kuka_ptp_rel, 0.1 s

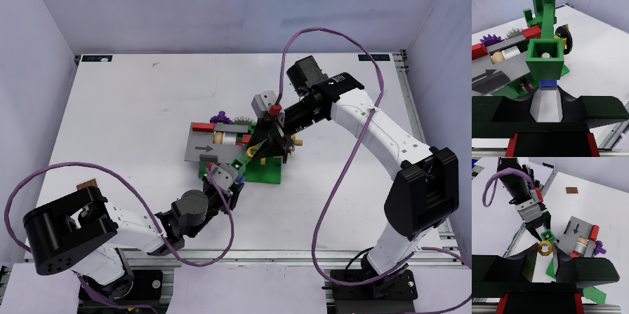R joints 27 98 88 -61 -67 -72, 254 -18 244, -32 88 -36, 94 34 1, 30. L joints -61 86 16 58 -23 -3, 241 22 107, 78 -59 -20, -60 -80 -1, 30. Camera -155 3 955, 48 2 -88, 0 -100 -2

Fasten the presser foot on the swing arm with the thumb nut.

R: GRIP(0.4)
L: PTP_REL {A1 0.00, A2 -0.42, A3 0.19, A4 -0.63, A5 0.00, A6 0.00}
L: GRIP(0.0)
